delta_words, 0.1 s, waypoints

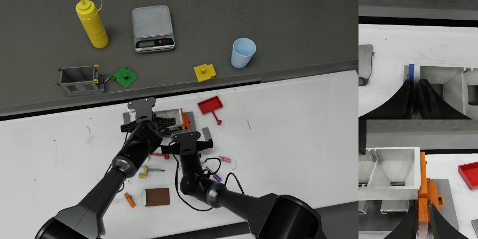R 16 735 261, -12 50 86, 99 1 14, 8. L -98 702 291, -8 82 57, 99 0 15, 6. Camera 794, 0 92 38, 100 0 0

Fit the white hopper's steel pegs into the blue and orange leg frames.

R away 1 tipaway 0 open 9 L right 0 tipright 1 close 6
